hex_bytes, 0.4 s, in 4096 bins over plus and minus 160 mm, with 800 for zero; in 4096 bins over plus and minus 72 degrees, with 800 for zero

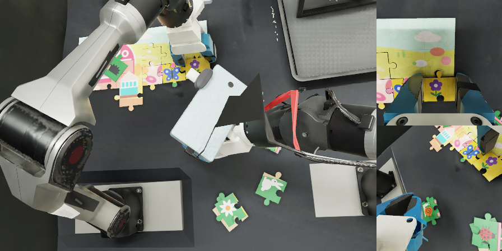R -95 644 110, -66 74 10, 47 31 83, 0. L -92 683 304, 3 99 10, 100 -3 4, 51. Camera 703, -16 96 21, 99 16 0

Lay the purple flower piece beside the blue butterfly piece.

800800800800800800FFF7E480D7B0800845807A66
